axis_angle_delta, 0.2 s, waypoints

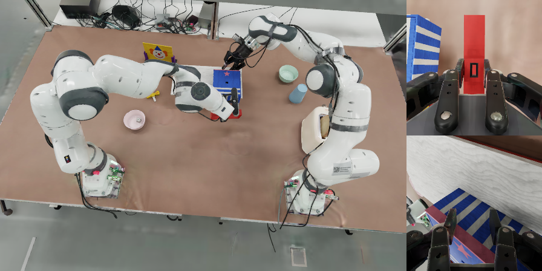R 572 -86 163, -39 58 -72, 5 -77 -64, 40. L 282 -94 197, 30 -37 -88, -95 -14 -26, 24. Camera -292 -4 1190, 40 2 -92, 8 -100 2

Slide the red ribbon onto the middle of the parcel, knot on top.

right position: 0.0 0.0 0.0; rotation: 0.18 0.79 0.59 0.1; gripper: 4.0
left position: 1.9 -1.3 -0.4; rotation: -0.40 -0.61 0.69 1.7; gripper: 0.0
